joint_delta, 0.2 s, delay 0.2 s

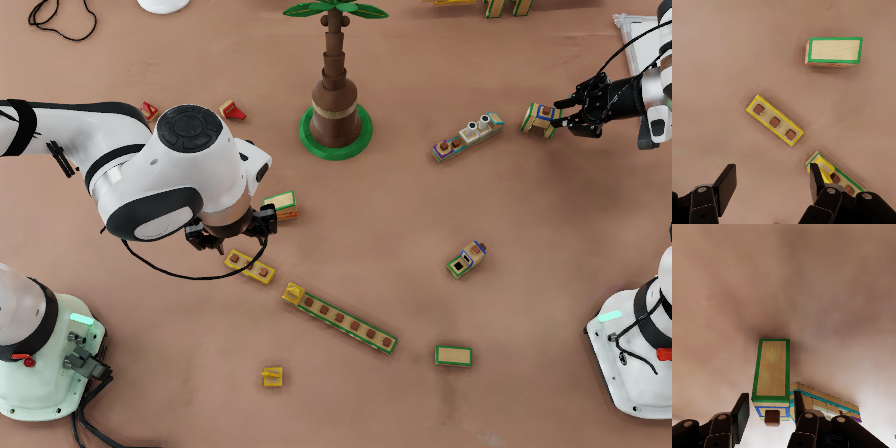R joints 10 11 -14 -150 89 135 24, 428 -437 68, 24 66 -71, -95 31 -4, 42. L joints -38 -20 -38 -158 -18 139 -73, 111 169 164, 0 -1 -100, 22 -97 1, 65. Camera -236 -6 1048, 40 2 -92, 0 -100 -2

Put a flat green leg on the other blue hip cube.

R567373566428449608537540 L500500500500500500500499
